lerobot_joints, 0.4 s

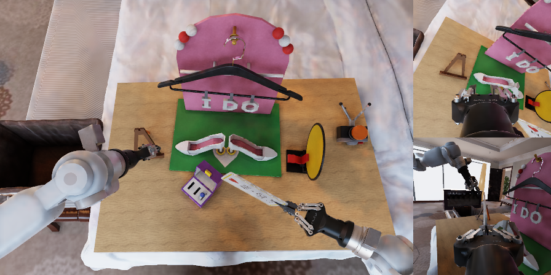R joints 27 4 -100 114 59 34 -28, 356 -124 270, 35 93 -15, 94 -34 7, 4. L joints 6 -9 18 -129 -157 14 -67, 446 239 311, 53 -20 -82, 32 -85 42, 39. Camera 167 26 1077, 40 8 -91, 14 -99 -2
{"right_j1.pos": 27.3, "right_j2.pos": 4.3, "right_j3.pos": -99.8, "right_j4.pos": 113.8, "right_j5.pos": 59.0, "right_j6.pos": 33.9, "right_j7.pos": -28.3, "right_grip.pos": 4, "left_j1.pos": 6.2, "left_j2.pos": -9.1, "left_j3.pos": 17.7, "left_j4.pos": -129.3, "left_j5.pos": -157.5, "left_j6.pos": 14.1, "left_j7.pos": -67.0, "left_grip.pos": 38}

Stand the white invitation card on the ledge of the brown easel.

{"right_j1.pos": 18.8, "right_j2.pos": 17.3, "right_j3.pos": -92.8, "right_j4.pos": 104.7, "right_j5.pos": 75.0, "right_j6.pos": 37.0, "right_j7.pos": -40.2, "right_grip.pos": 0, "left_j1.pos": 6.2, "left_j2.pos": -9.1, "left_j3.pos": 17.7, "left_j4.pos": -129.3, "left_j5.pos": -157.4, "left_j6.pos": 14.1, "left_j7.pos": -67.0, "left_grip.pos": 39}
